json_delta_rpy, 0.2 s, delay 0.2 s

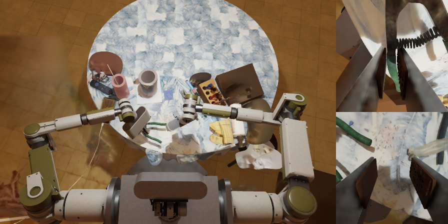R 394 -46 127, 20 10 -97, 48 -88 1, 41. L 353 127 68, -20 -24 -95, 81 -59 -3, 13. Camera 20 10 1358, 33 0 -94, 1 -100 1

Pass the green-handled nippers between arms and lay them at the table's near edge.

{"right": {"position": {"x": 16.3, "y": -16.5, "z": -5.6}, "rotation": {"roll": -0.3, "pitch": 1.4, "yaw": -15.0}, "grip": 0.59}, "left": {"position": {"x": -1.7, "y": 2.3, "z": -14.4}, "rotation": {"roll": 0.0, "pitch": 0.0, "yaw": 0.1}, "grip": 0.00}}
